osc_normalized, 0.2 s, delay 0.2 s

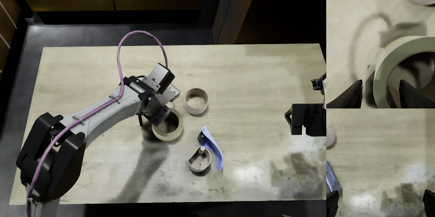R 273 -351 263, 47 2 -88, 1 -100 -2, 89. L 371 14 53, 17 -18 -97, -70 -72 1, 39. Camera 57 -1 818, 40 -1 -92, -2 -100 0

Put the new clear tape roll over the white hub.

[0.000, 0.000, 0.000, 0.000, 0.000, 0.000, -1.00, -0.002, 0.001, -0.002, 0.000, 0.000, 0.000, 0.11]
